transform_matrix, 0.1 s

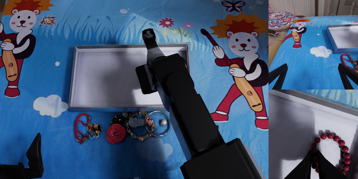R 638 -58 16, 39 14 -91, 35 -94 0, 11. L 447 237 89, 94 2 -35, 0 -100 -3, 99. Camera 292 -60 681, 42 7 -90, 6 -100 -5
right matrix: 0.851 0.354 0.387 0.638 0.324 -0.935 0.143 -0.058 0.412 0.003 -0.911 0.016; gripper: 0.011
left matrix: 0.354 0.003 0.935 0.447 -0.031 -0.999 0.015 0.237 0.935 -0.034 -0.354 0.089; gripper: 0.099

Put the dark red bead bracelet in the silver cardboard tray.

right matrix: 0.840 0.370 0.398 0.639 0.337 -0.929 0.151 -0.044 0.425 0.007 -0.905 0.019; gripper: 0.004
